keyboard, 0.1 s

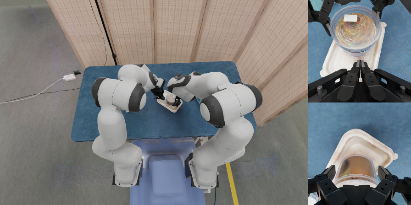R 121 1081 617, -35 93 5, -12 1 -99, 85. L 39 1087 637, 47 86 -19, -38 0 -92, 1. Camera 1179, -2 88 48, 100 2 0

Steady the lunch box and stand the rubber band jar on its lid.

R> d1 r2 L> a4 r9 w3 q2 z14
